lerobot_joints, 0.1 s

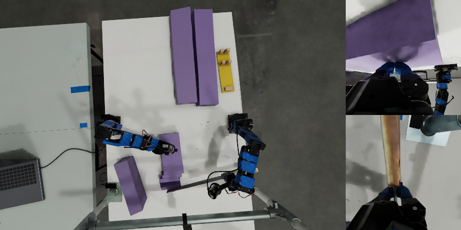R joints -69 21 -23 83 35, -264 -240 82, -14 5 -99, -96 -24 13, 2. L joints 20 14 17 13 93, -104 18 69, -26 -69 -68, 93 -36 0, 0. Camera 5 4 717, 7 0 -100, -1 -100 0
{"right_j1.pos": -69.3, "right_j2.pos": 21.4, "right_j3.pos": -23.2, "right_j4.pos": 83.0, "right_j5.pos": 34.6, "right_grip.pos": 2, "left_j1.pos": 19.8, "left_j2.pos": 14.2, "left_j3.pos": 16.7, "left_j4.pos": 13.0, "left_j5.pos": 93.0, "left_grip.pos": 0}

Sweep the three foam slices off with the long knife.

{"right_j1.pos": -68.8, "right_j2.pos": 21.7, "right_j3.pos": -20.9, "right_j4.pos": 81.2, "right_j5.pos": 39.2, "right_grip.pos": 0, "left_j1.pos": 19.8, "left_j2.pos": 14.6, "left_j3.pos": 18.0, "left_j4.pos": 13.0, "left_j5.pos": 93.0, "left_grip.pos": 0}
